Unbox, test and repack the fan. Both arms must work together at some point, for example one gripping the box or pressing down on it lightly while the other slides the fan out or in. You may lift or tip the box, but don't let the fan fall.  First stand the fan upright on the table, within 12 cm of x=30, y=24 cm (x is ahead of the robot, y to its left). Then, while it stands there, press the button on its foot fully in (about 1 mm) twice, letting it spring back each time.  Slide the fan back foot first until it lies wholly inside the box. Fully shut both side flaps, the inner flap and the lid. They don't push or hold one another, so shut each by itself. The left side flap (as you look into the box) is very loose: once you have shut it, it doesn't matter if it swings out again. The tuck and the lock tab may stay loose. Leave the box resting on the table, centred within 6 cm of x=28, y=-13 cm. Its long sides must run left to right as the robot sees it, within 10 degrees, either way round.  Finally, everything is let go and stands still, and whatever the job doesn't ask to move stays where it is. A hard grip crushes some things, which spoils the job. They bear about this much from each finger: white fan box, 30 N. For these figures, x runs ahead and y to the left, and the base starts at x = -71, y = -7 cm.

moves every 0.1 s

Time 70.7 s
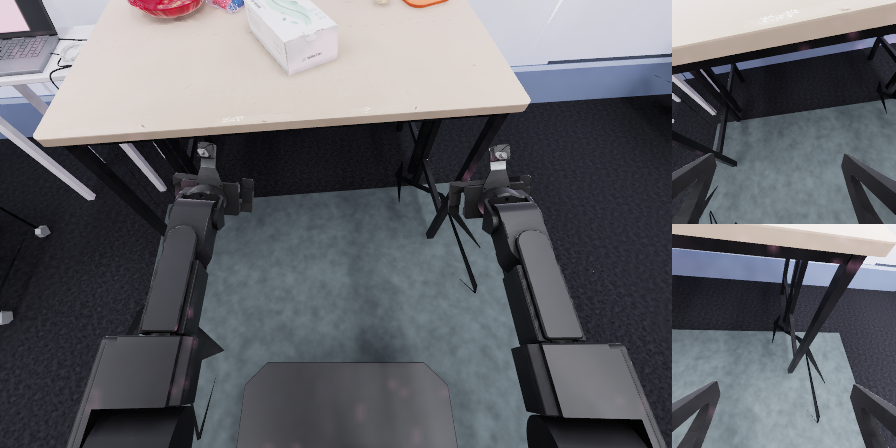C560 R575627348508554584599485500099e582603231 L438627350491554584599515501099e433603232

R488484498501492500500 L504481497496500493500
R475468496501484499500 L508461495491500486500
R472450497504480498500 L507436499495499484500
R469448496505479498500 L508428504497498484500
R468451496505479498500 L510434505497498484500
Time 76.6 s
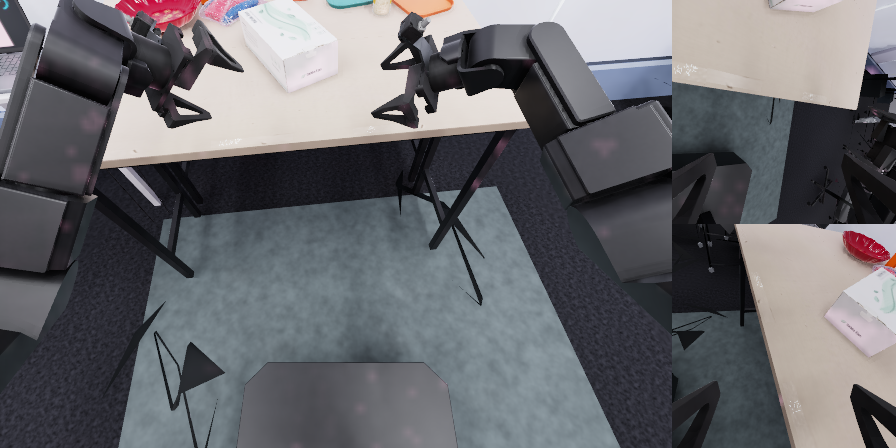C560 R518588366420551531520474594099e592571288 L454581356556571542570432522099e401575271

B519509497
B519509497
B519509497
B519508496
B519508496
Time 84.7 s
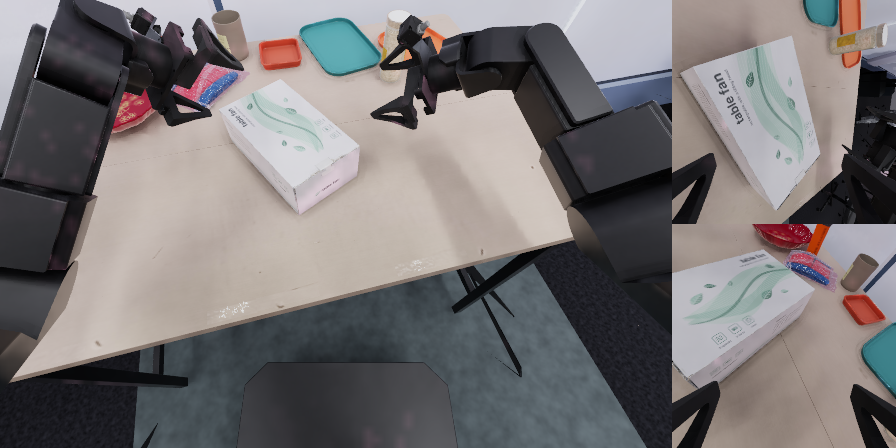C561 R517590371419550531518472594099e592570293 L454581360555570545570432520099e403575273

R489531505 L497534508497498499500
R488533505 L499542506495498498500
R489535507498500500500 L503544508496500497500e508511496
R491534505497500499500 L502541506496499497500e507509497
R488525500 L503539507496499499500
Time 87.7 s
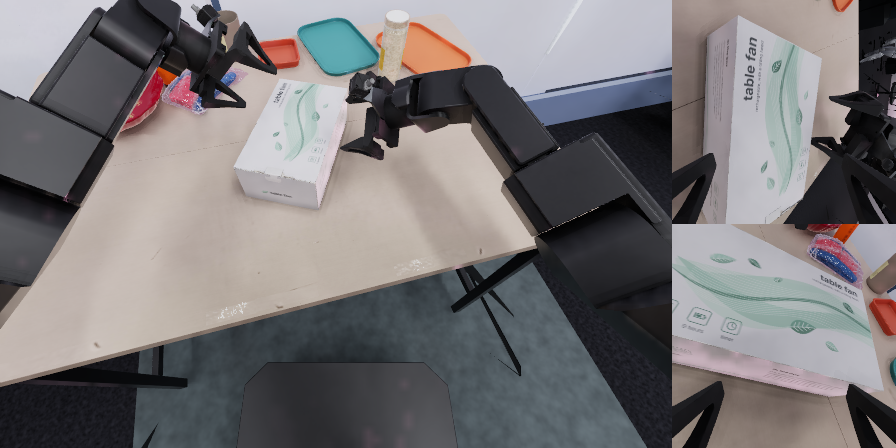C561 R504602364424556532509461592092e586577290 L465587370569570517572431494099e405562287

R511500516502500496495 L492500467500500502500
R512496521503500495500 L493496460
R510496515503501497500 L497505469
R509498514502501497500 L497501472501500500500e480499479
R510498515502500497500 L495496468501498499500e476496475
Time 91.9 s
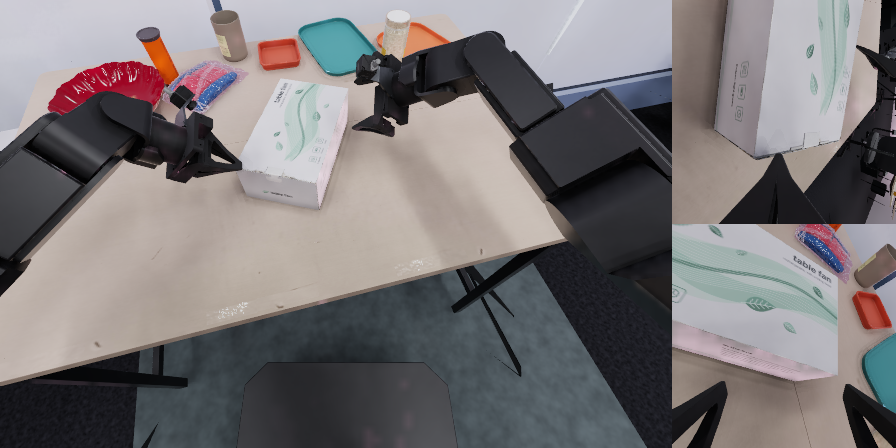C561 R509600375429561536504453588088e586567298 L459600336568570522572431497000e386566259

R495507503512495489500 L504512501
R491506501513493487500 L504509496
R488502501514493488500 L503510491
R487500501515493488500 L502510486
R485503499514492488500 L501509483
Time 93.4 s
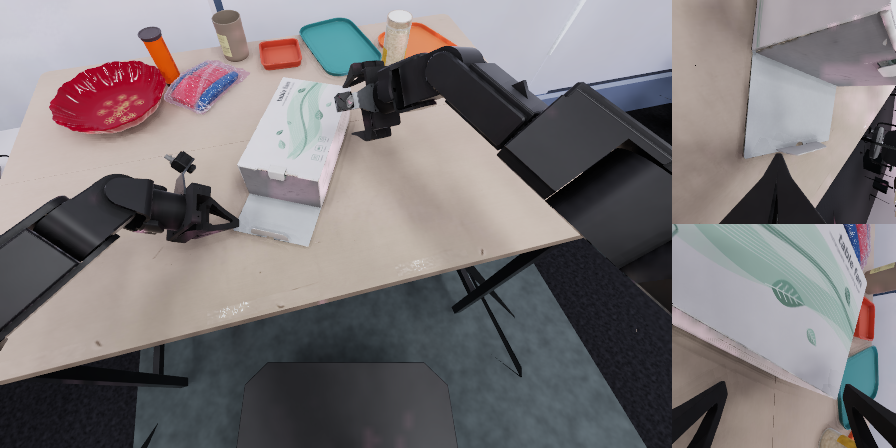C561 R506605378442567547479433571088e584564300 L455617318569570520572430497000e382569243

L475498522
L476491533500495500500
L479489537497494498500
L480487543497492497500
L489491532499494498500e509507515
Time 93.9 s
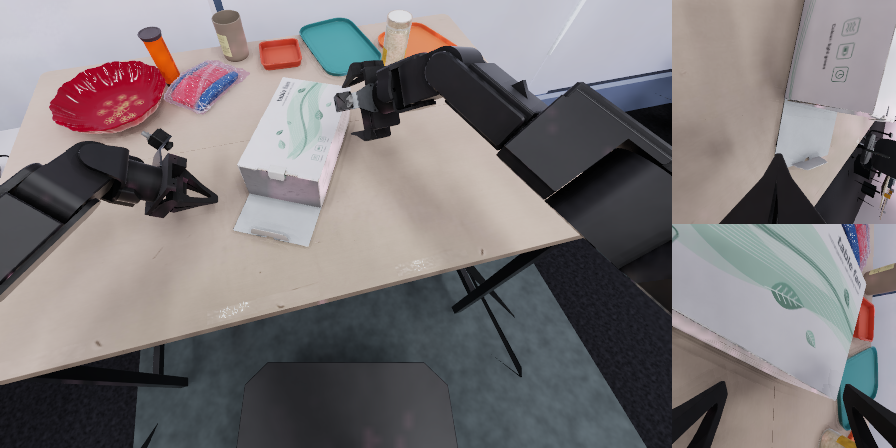C561 R506605377442567547479433571088e584564300 L445613330568570521571429505000e383567249

L502498531496492495500e516515518
L510502537492489492500
L510499535494490493500
L509498536495490494500
L510501537492487492500
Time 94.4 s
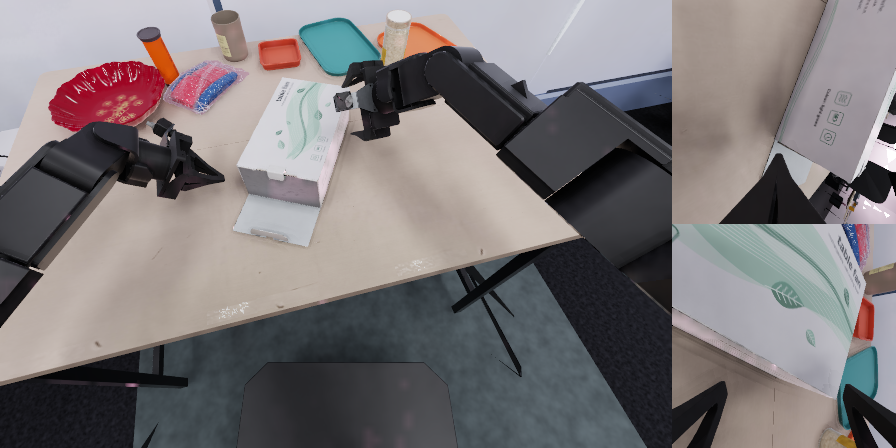C561 R506605377442567547479433571088e584564300 L446613341570567524563426522000e388571256

L511500532494490493500
L512499533495491493500
L510501537492488492500
L511499532494490493500
L513498532494490493500
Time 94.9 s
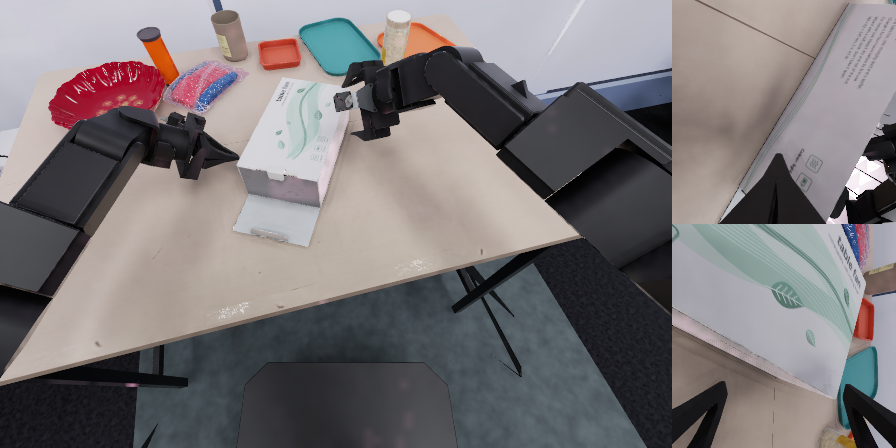C561 R506605377442567547479433571088e584564300 L451614355573562529547423543000e398575267

L511501536491487492500
L512499532494491493500
L514498530495492493500
L509501528493491493500
L511500530493491493500
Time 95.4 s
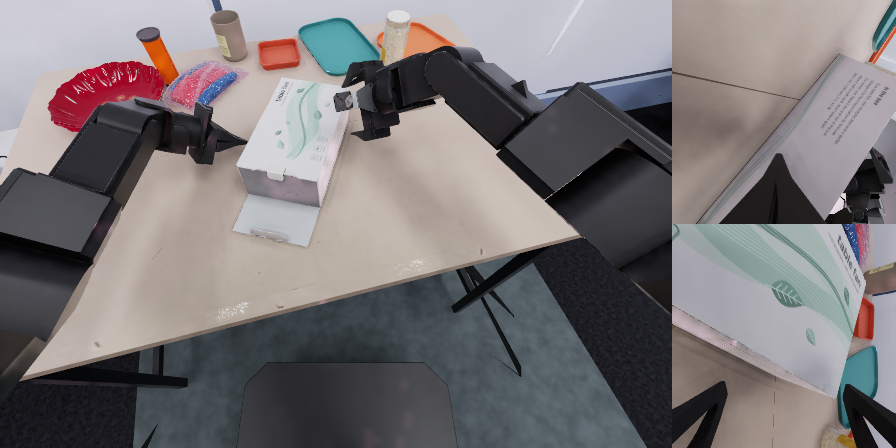C561 R506605377442567547479433571088e584564300 L453615366574558534532425558000e405576275

L511497521496494496500e520501517
L509498517497495496500e518502514
L509500517497495496500
L510500517496496496500
L510497516497497497500
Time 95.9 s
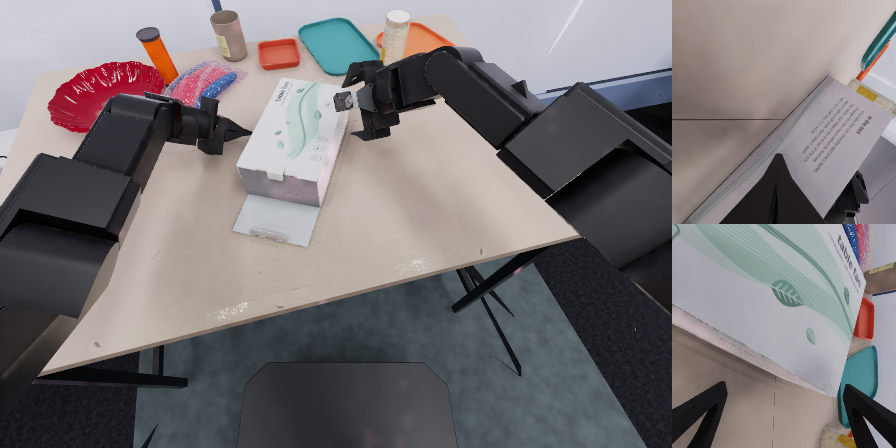C561 R506605377442567547479433571088e584564300 L455616374574556537522428565000e412576281

L509497514498497497500
L509498513498497497500
L511498512497497497500
L511496513498497497500
L510495512499498497500
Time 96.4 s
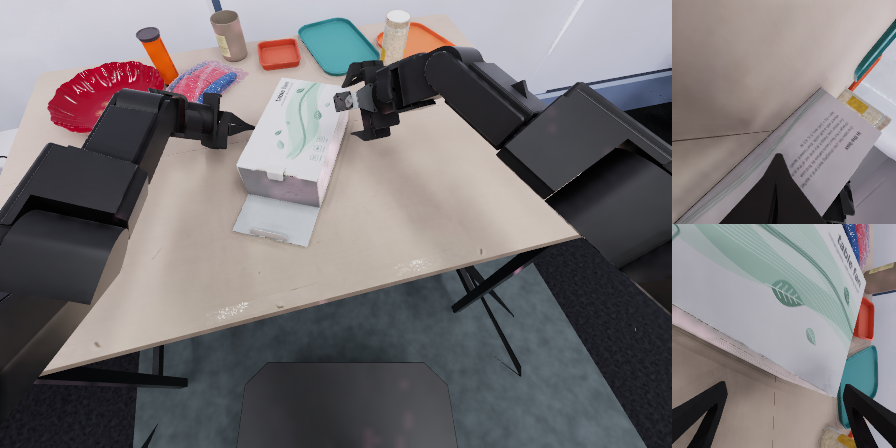C561 R506605377442567547479433571088e584564300 L455616377573555540516429569000e415575284

L509497508
L508497506
L509496505
L509496505
L509495505
L509496505
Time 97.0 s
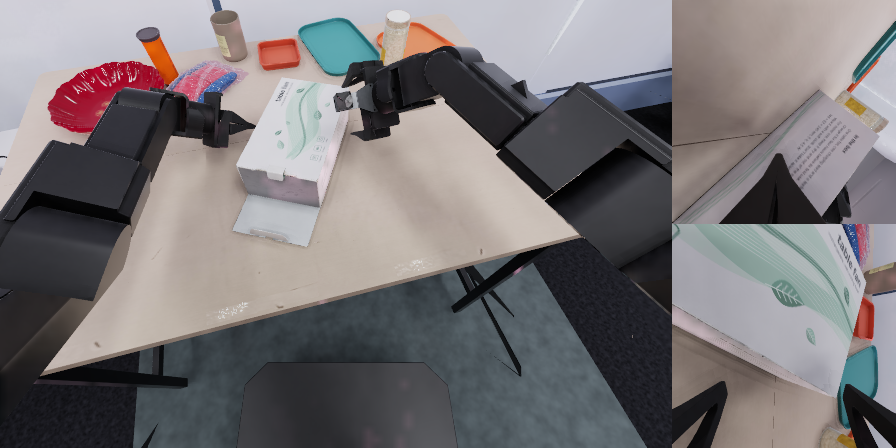C561 R506605377442567547479433571088e584564300 L456616378573555540515430570000e415574285

L508496504
L504499502
hold
hold
hold
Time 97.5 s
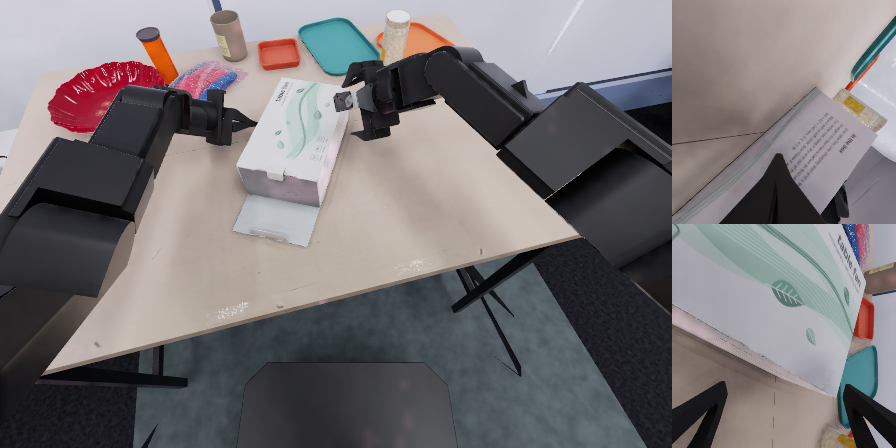C561 R506605377442567547479433571088e584564301 L457615379574554540514430569000e417574286

hold
R494503503 L508500500
R488506505 L515500499
R488506504 L515499498
R490507504 L514499497
R495506506 L511500497
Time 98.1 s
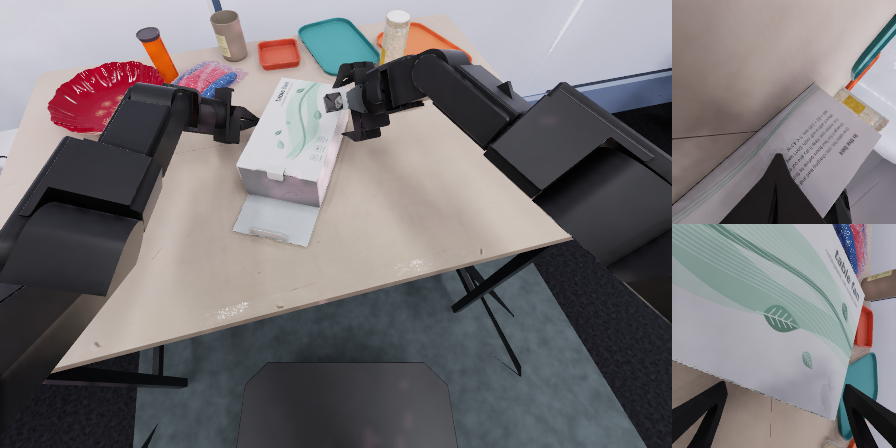C561 R501606378441566546479432571088e580564302 L461615380573555540514430570000e419575287

R495506506 L512501496
R493506505 L513502495
R496502504 L509500495
R496498503 L507495495
R496496501 L507496495
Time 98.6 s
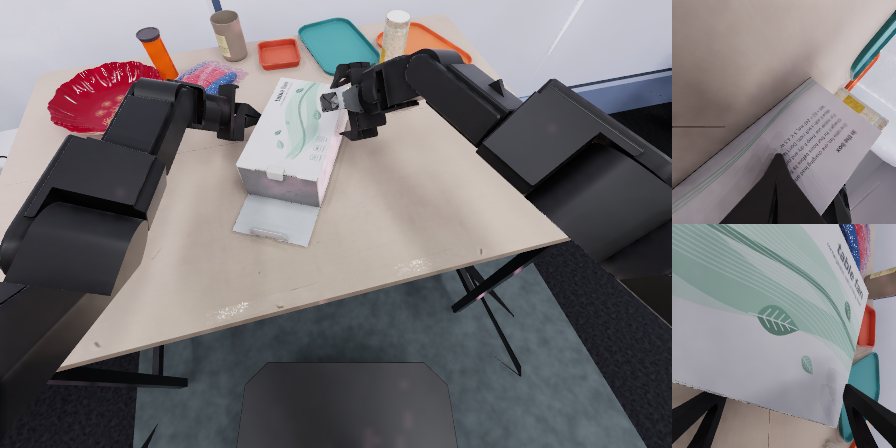C561 R500607379442567547479433571088e578563302 L463613380573555541514430570000e419575287

R496496502 L507497496
R496497502 L506499496
R496497502 L505500496
R496497501 L506500496
R496497502 L505500496
R496497501 L505501496
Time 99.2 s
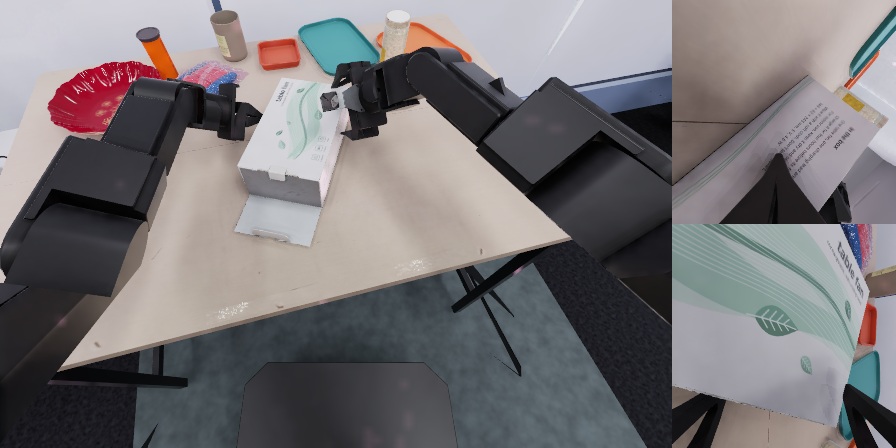C561 R501606380443568547479433571088e578563303 L464613380573555541514430570000e419576287

R495497501 L504500497
R494498500 L503500498
R494498499 L503501498
R494498499 L502500499
R494498499 L502500499
R494498499 L502500499
R494498498 L502500499
R495498499 L502500499
R495498498 L502500499
R495498499 L502500499
R495498499 L502500499
R495498498 L502500499
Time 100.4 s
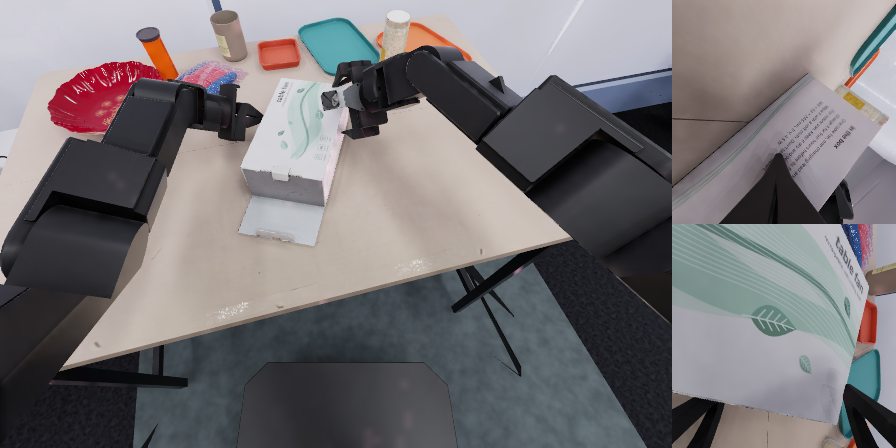C561 R501607380443568547479433571088e578563303 L464613380573555541514430570000e419576286

R495491498 L502493499
R495485499 L502487499
R499477490503499504500 L508478496503504501500
R504468482506500506500 L513474494505506501500
R511463471508500508500 L521471490508508501500
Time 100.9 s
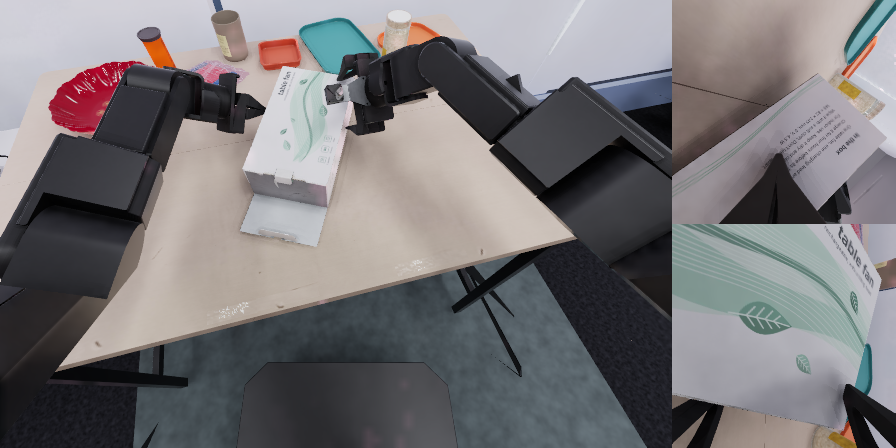C561 R504600377444566550481431570088e583565300 L467605378575554539517428567000e418576286

R513466465509500508500 L525475485508508502500
R513468462509499508500 L526477481507509502500
R512466462509499508500 L526474482508510502500
R511464463510499507500 L526472482508510502500
R511462462511499506500 L526473481508510501500
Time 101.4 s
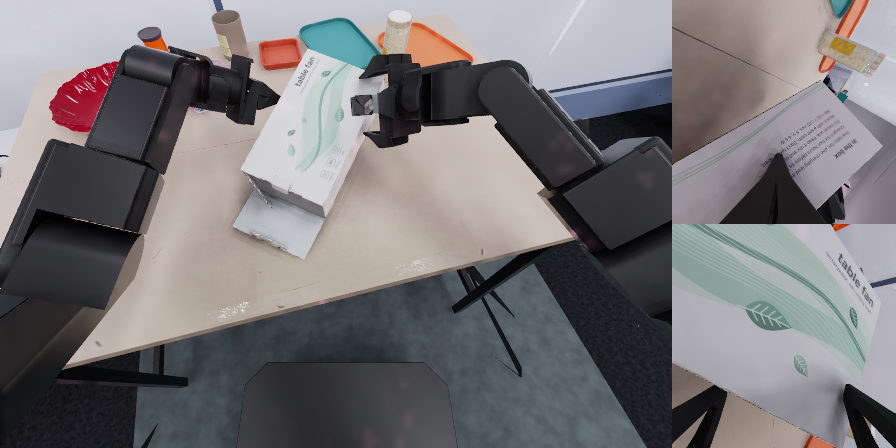C561 R512591363441557558489424564088e597573287 L477594371578552536525422558000e418577284

R511464461510499505500 L527476479508510500500
R511464460510499504500 L527478477507510501500
R506473472508499503500 L519490481504508501500
R503483483506499503500 L513501487503506501500
R501490491504500503500 L508509490501504501500e503507495
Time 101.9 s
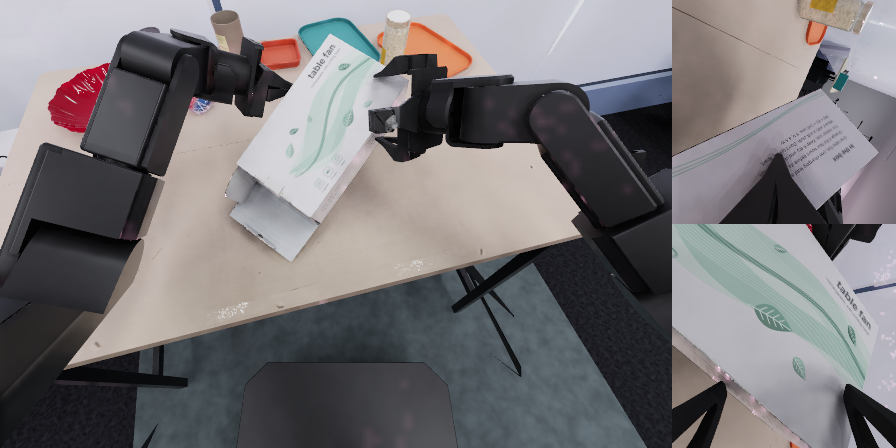C561 R516581349439548563492417555089e605576278 L485584365582548533530416546000e418578283

R502492495503500502500 L507511490499503501500e504507496
R502491498503500501500 L507507493
R503490501503500501500 L509502495
R503490501503500501500 L509501496
R504490501503501501500 L509501496
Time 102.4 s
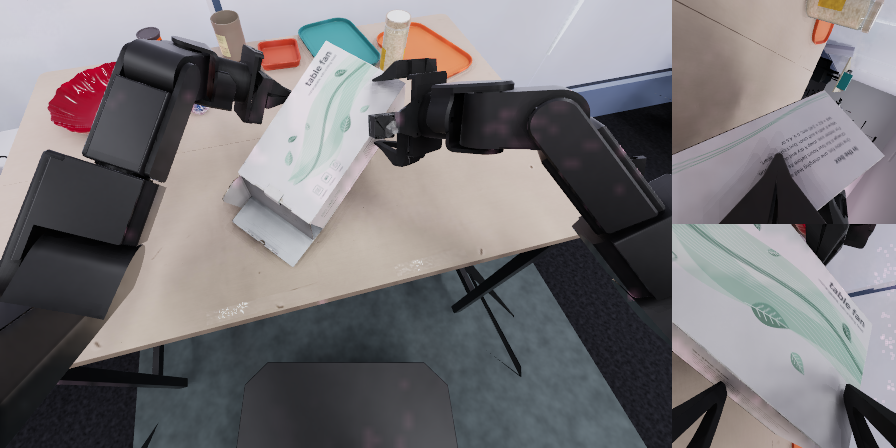C561 R515581348438548562492417555089e605577277 L484586364581549532531417546000e418579282

R504490501503501501500 L509501496
R504491501503501501500 L509501496
R504491501 L509502496
R504491501 L509502496
R503491501 L509502496
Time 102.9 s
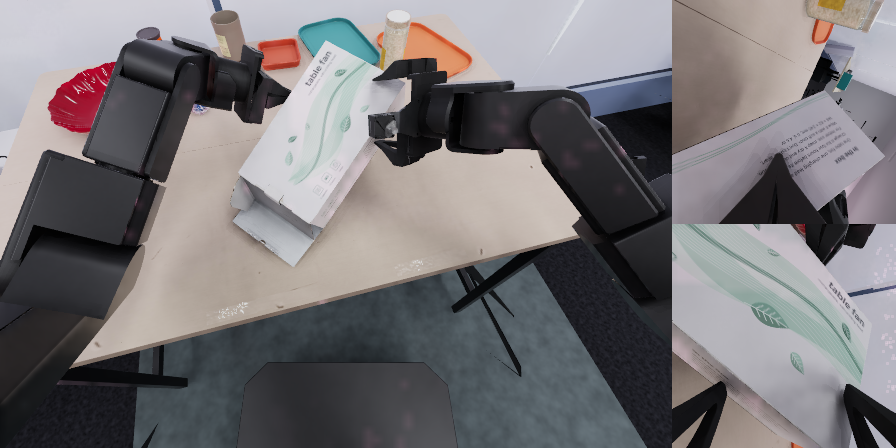C561 R515581348438548563492417555089e605577277 L484586364581549532531417546000e418579282

R504491501 L509502496
R504491501 L509502496
R504491501 L509502496
R504491501 L509502496
R502486500504501500500 L508496495501502499500
R501481498506500499500 L508491494
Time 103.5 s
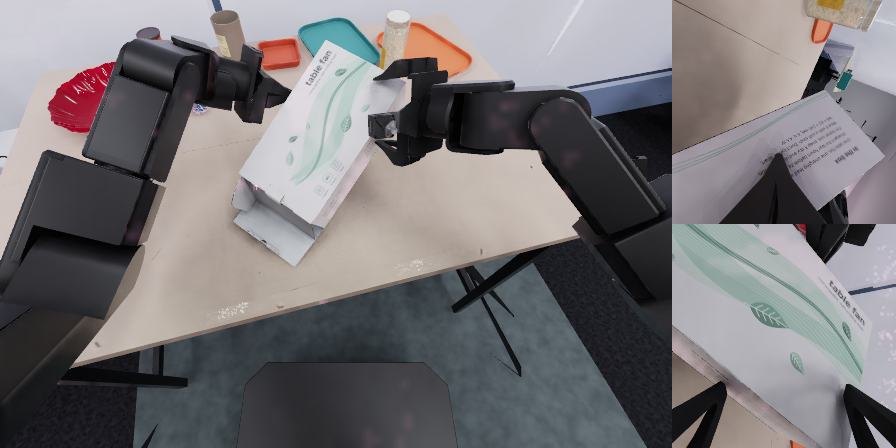C561 R516581348439548564491417554089e605577277 L484586364581548532531417546000e418579282

R499478496507500498500 L507487493502502498500
R498476496507500498500 L506484494503502497500
R496475495507499499500 L505484493503502497500
R495477494507499499500 L503486493503502498500
R495483495505499500500 L503495493502502499500
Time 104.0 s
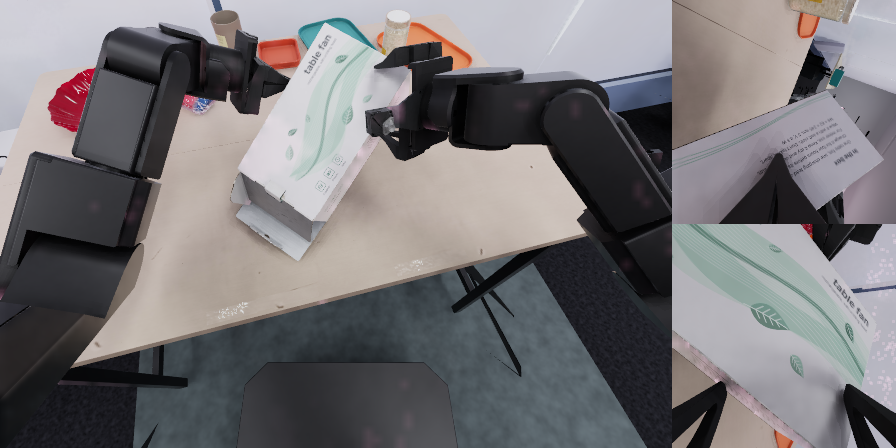C561 R516575347442546568487413548089e605576278 L485579362583544534528414542000e417579281

R495488496504498501500 L502504494
R496492497503499501500 L502509494
R496492498503499501500 L502508494
R496492498 L503506495
R496492498 L504505495
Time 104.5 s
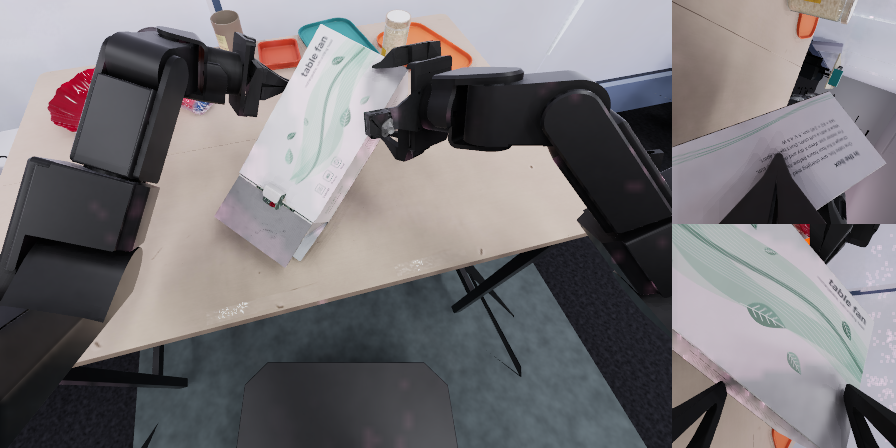C561 R515574346442546567487413548089e605575279 L484580362583544534528414542000e417580280

R497492498 L504504495
R497492498 L504504495
R497492499 L504504496
R497492499 L504504496
R497492499 L504504496
R497492499 L504504495
R497492499 L504504496
R497492499 L504504496
R497492499 L504504496
R497492499 L504504496
R507500497499506504500 L517511499498508502500
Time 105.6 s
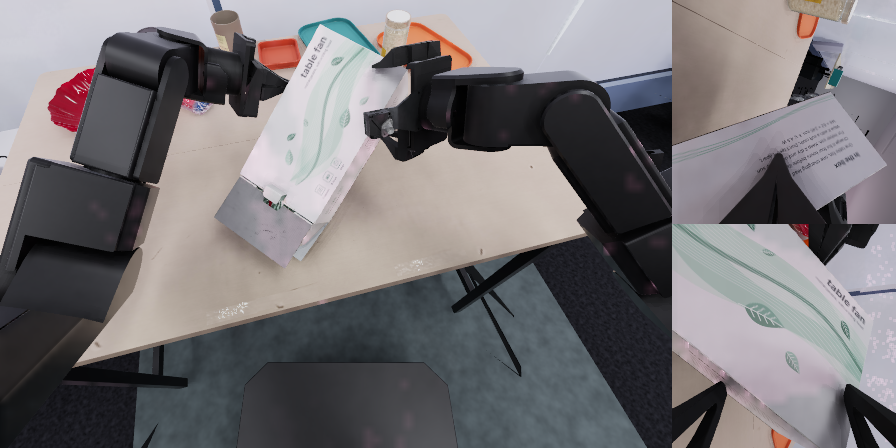C561 R515574346443546568487413548089e605576278 L484580362584543533528413541000e417579281

R517509496496512506500 L530519502496513503500
R513507495497508507500 L527520502495511504500
R515508493497508506500 L532518503496511504500
R520510493496512507500 L538519503496514505500
R518508494497510506500 L535517501496511505500
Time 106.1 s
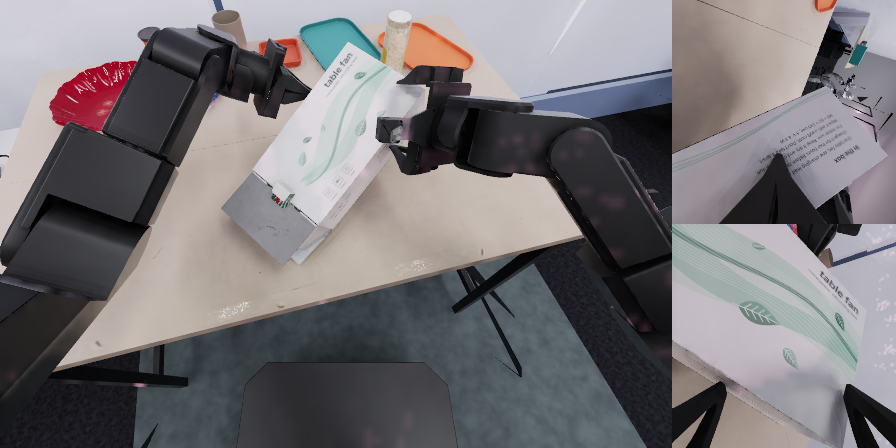C561 R524581344453547575505417556089e606583268 L494587364585549517540417539000e421574289

R517511492497509506500 L536519499496512504500
R521511492497512507500 L538519499497515505500
R519509493497510505500 L535519498496512505500
R518510492498509506500 L536519496496511505500
R521510492498512508500 L537520496496513506500
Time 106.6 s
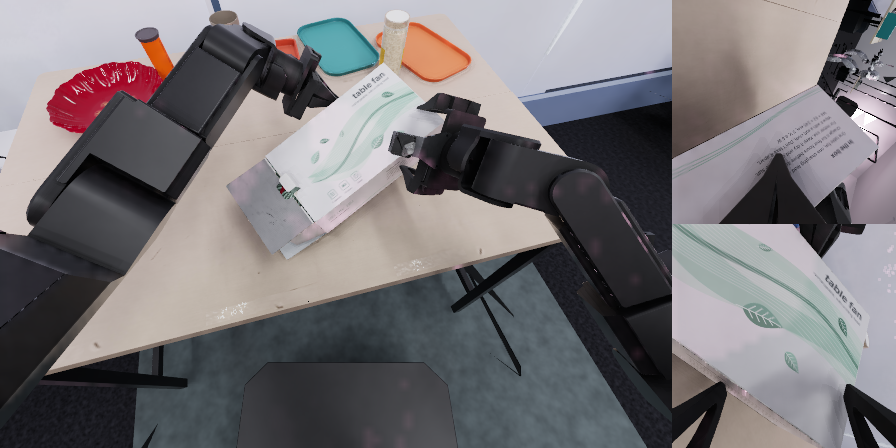C561 R531590341461549578523423560089e606589257 L506593365584555500551421534000e430568297

R519508492498510506500 L535520494496512505500
R518508492499510506500 L534520494497512505500
R520508492500513508500 L534522494497513506500
R517507493500510506500 L531521493496510506500
R516508492500510506500 L530522492497510506500
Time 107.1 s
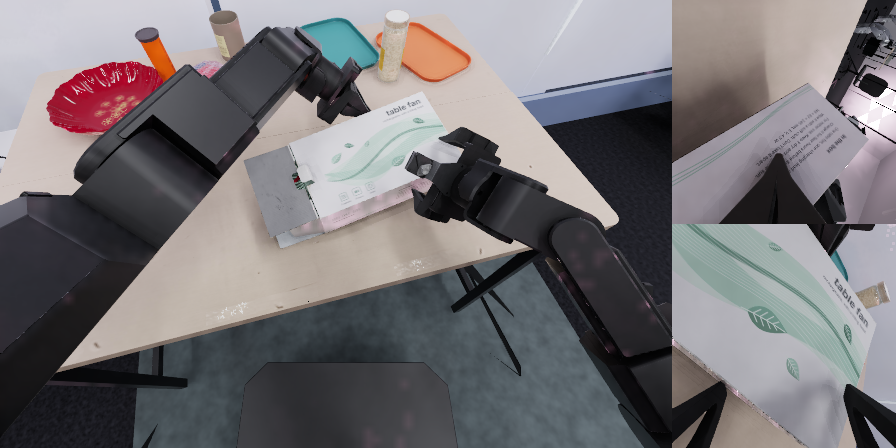C561 R539599335471551581541430559089e606594243 L519599364579559484561425526000e443561305

R520508493501513508500 L530524492498513507500
R516505494501510506500 L525521492497509507500e534480513
R510504498502504502500 L513522494497503505500e521488507
R506501503504501500500 L499524499499502504500
R507507503503502500500 L498529499498501503500
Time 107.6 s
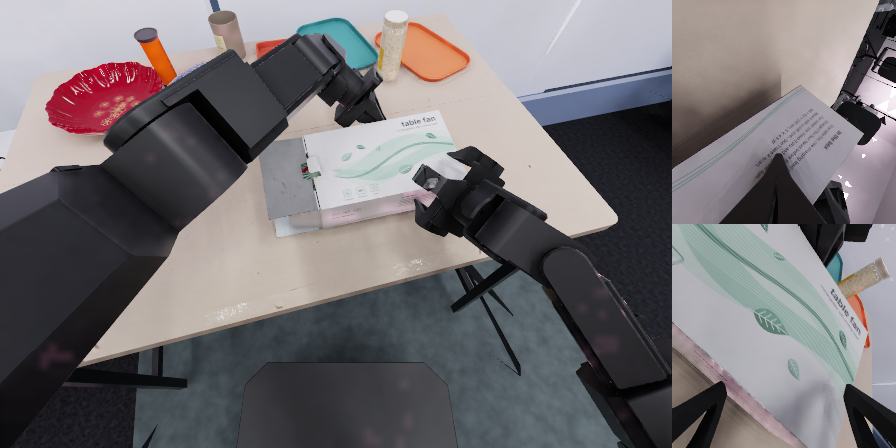C561 R541603332474548584551433554089e604597235 L526606364575562477566427519000e454555309

R509515501 L499531497497500503500
R511509493 L496521501497500503500
R513501484498501498500 L493513506497500503500
R509494483494502504500 L482502507498500503500
R505488486492504509500 L467495509500497504500
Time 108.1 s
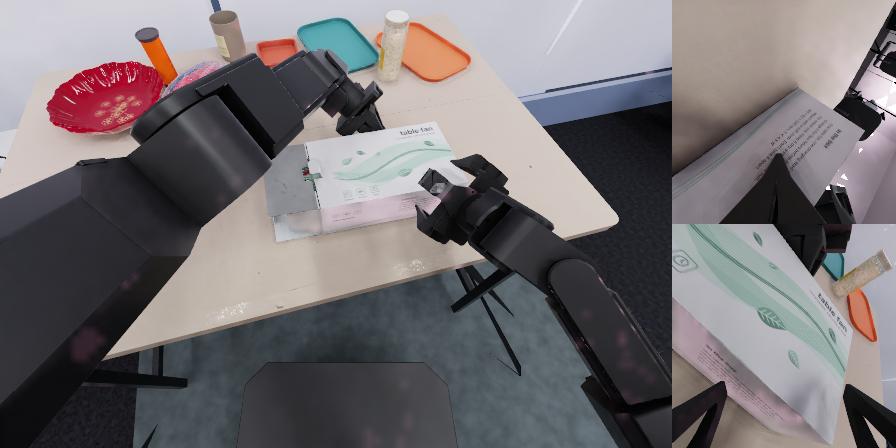C561 R542603329473550583558440555088e603597231 L526610363574561472566428520000e458554309

R502486491493504509506 L456484508502496503500
R498488492493503510506 L454478505503495501500e440502495
R500489493494502508500 L462479499503496500500
R501490495494503508505 L463483495505497503500
R500489496494503508500 L464482494505496501500
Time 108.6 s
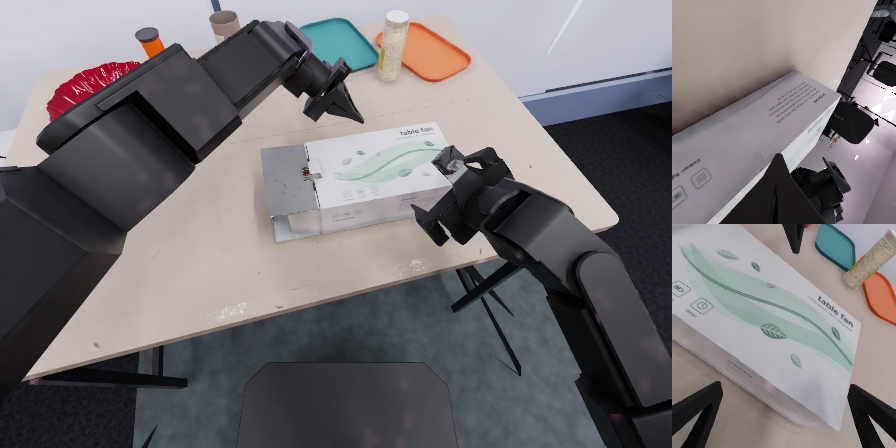C561 R539598326467555576570460559096e600600231 L511599363576561478565427522000e437555307

R499488497494503508500 L462483493504495499500
R497489502494503507500 L458489494505494498500
R495492506494503507500 L457495492506494498500
R493493508494502508500 L455502489506493499500e453508474
R491500513492502507500 L454502488506493498500e455507471
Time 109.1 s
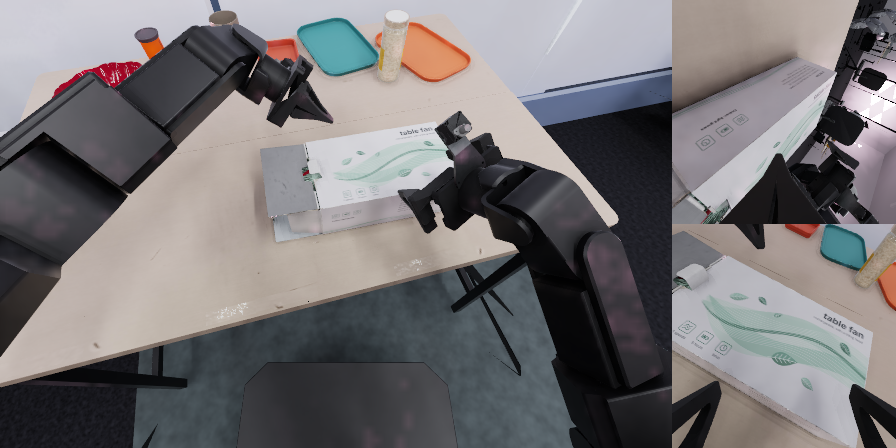C561 R533592327459557571577480560097e592602236 L496594356581558488559422521000e417559297

R490506520490502507500 L452502489506494499500
R487508523490502507500 L455502489506494498500
R491512519491502504500 L456502489506494499500
R493516514492501504500 L454501489506493499500
R494518512492501503500 L454501490506493499500e470510463
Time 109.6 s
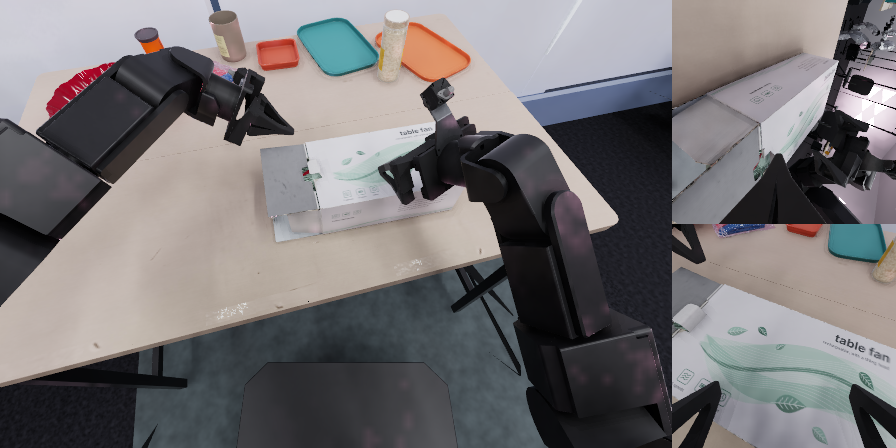C561 R526593336453560565581498559097e584604246 L479593349585553498553417517000e401563282

R499520507494501500500 L454504488506492498500e473513460
R502518503497500499500 L457507487506492498500
R505519499498500498500 L456508485505492498500
R506522497497500497500 L467515485506491498500
R506523496497500496500 L479525482505491497500e492523458
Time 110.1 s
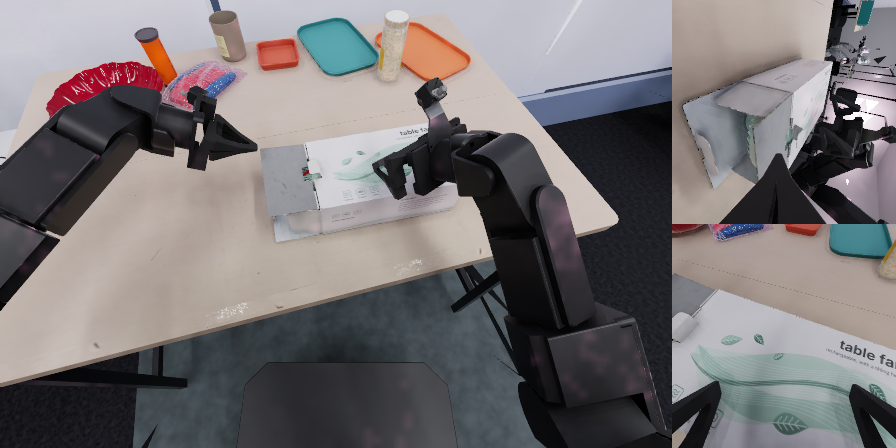C561 R525595339452559565581501558097e582604247 L466595343588546512545412513000e391568266

R506525495497500496500 L488530478503493496500e499527460
R506521494497499497500 L491521488502494498500
R506520494496499497500 L496515493502495499500
R507519495497500497500 L496511497504495499500
R507519495497500497500 L495517492502496499500
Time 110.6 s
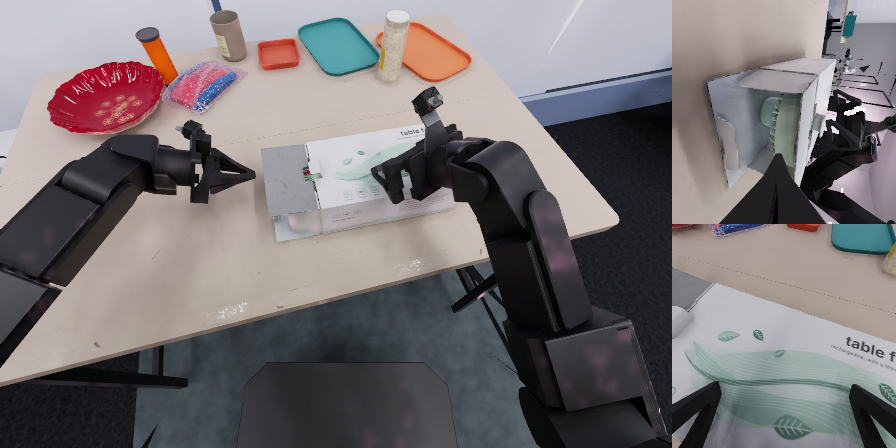C561 R525598339452559565581501558097e582605246 L464604334590539520538408512000e391576253

R507519495497500497500 L496519492501496499500e505514483
R507518495497499496500 L495513497502496500500e506513486
R507518495497499496500 L496509499501496499500
R507517495497500496500 L495509499501497500500
R508517495497500496500 L494510499501497501500
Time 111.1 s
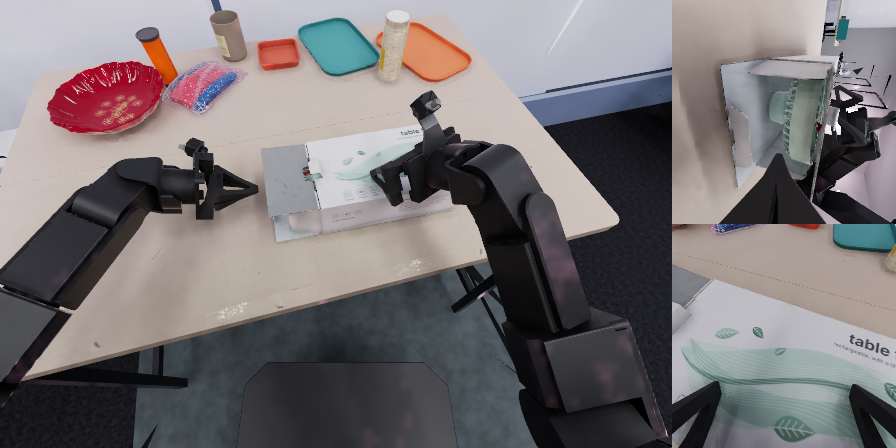C561 R525599339452559565581501559097e582605245 L465608331590536523534407511000e393581247

R507517495497500497500 L494511499501496501500
R507517495497500497500 L494511499501496501500
R507517494497500497500 L494509500
R507516494497500496500 L495506502
R507515495497499496500 L494504504
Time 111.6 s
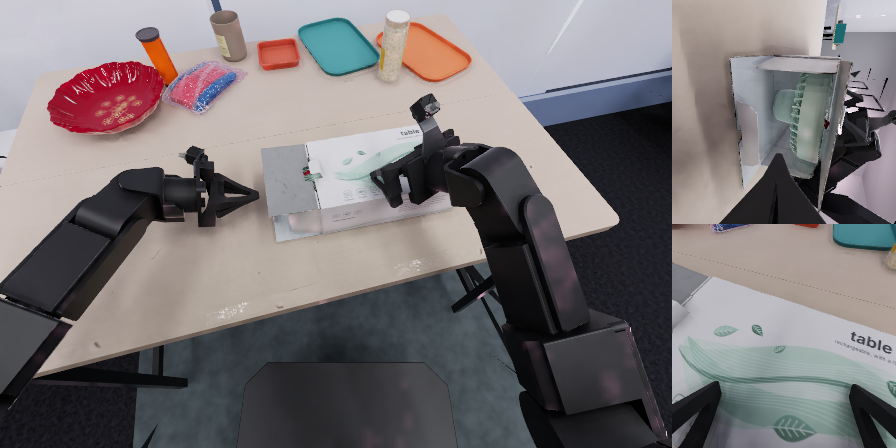C561 R525600339452559565581501558097e582605245 L465610329590535525533406511000e393582245

R507514495497499497500 L494504504
R508514496497500497500 L494504504
R507513496497500497500 L494505504
R506513496497500497500 L495504503
R506512496497500498500 L496504502
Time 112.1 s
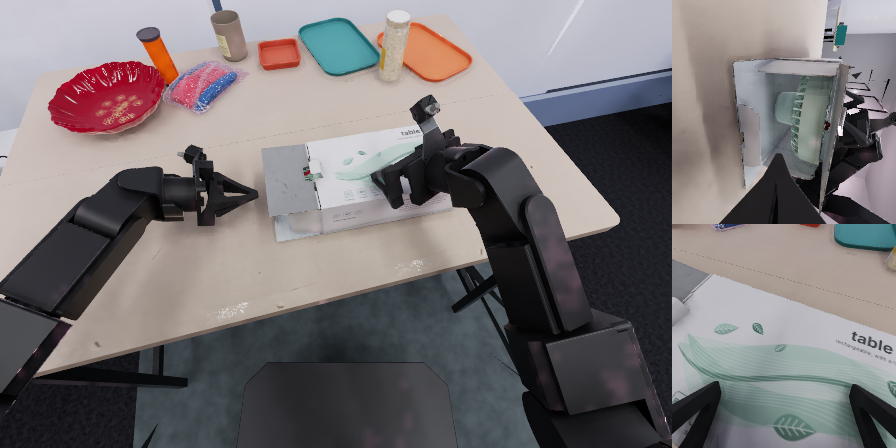C561 R525601339452559565581500559098e583605245 L464611329590535526534406510000e393582245

R505512496497500498500 L497503501
R505512496497500498500 L497503501
R505512496497500498500 L498502500
R505512496497500498500 L498502500
R505512496497500498500 L498502500
R505512496497500498500 L498502500
R505512496497500498500 L498502500
R505512496497500498500
R505512496497500498500
R505512496497500498500
R505512496497500498500 L509495511499502501500
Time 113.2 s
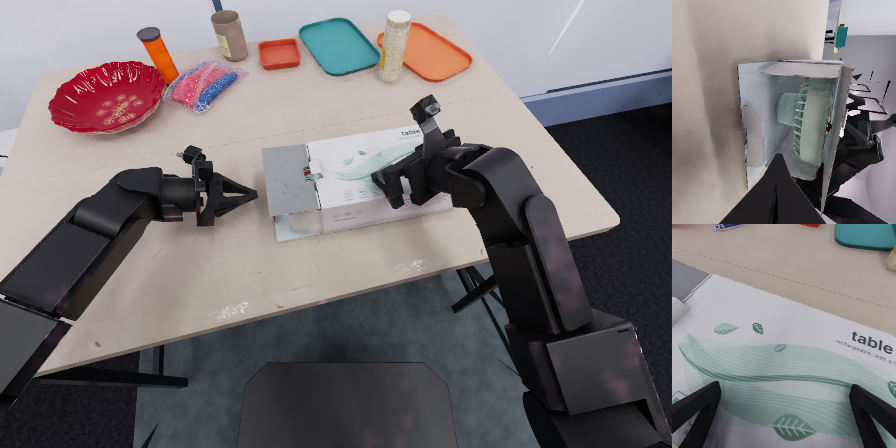C561 R525601339452559565581500559098e583605245 L464612330589537526535407512000e393582246

R505512497497500498500 L518490521499504503500
R505512496497500498500 L521485525502504502500
R504512496497501498500 L524474521502504500500
R504512497497501498500 L522474515499504502500
R503512496497500498500 L524460509502504501500
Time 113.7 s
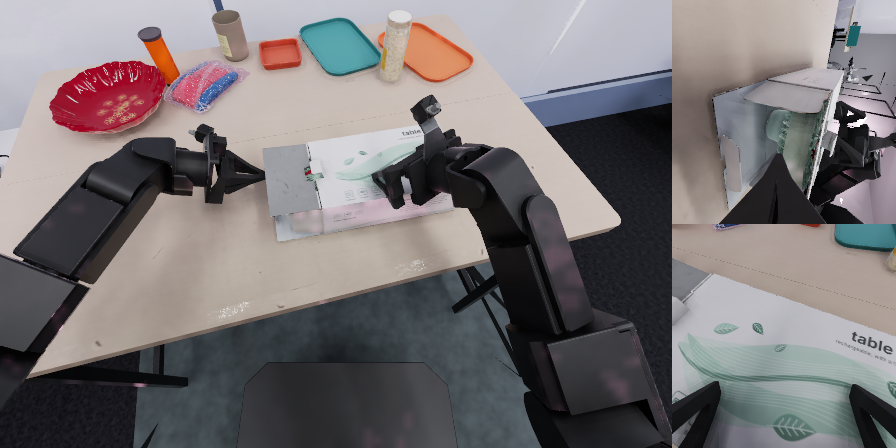C561 R525601338452559565581500559098e583604245 L468608338588542523540409515000e396580255

R503512496497500498500 L527448504505504499500
R504512496497500499500 L534451497504504498500
R504512496497500499500 L539454499504504498500
R504512497497500498500 L547463500504504498500e522508523
R504512497497501498500 L552473498504505498500e528511522
